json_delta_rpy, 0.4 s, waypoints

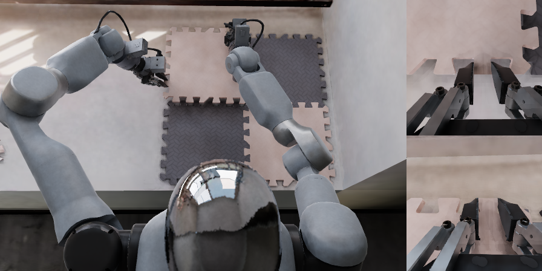R 800 -92 45, 80 0 -60, -1 -100 -2, 25. L 578 158 52, 1 -51 -86, -100 -1 -1, 23. Camera -20 21 1234, 32 0 -95, 1 -100 0

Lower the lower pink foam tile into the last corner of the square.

{"right": {"position": {"x": 0.6, "y": 1.8, "z": -6.9}, "rotation": {"roll": -1.3, "pitch": -0.2, "yaw": 0.1}, "grip": 0.00}, "left": {"position": {"x": 0.4, "y": 1.6, "z": -14.2}, "rotation": {"roll": -1.0, "pitch": 0.0, "yaw": 0.0}, "grip": 0.00}}
